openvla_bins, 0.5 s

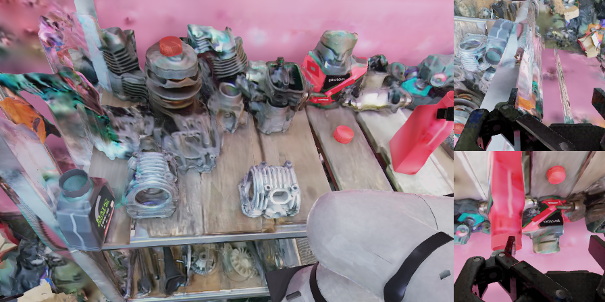R 487 -79 681, -22 -14 96, -97 0 -22, 87. L -376 -4 297, -11 32 94, -98 13 -16, 88. Camera 698, 10 -62 -78

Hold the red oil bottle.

151 155 155 145 136 137 255 176 135 134 125 113 118 255
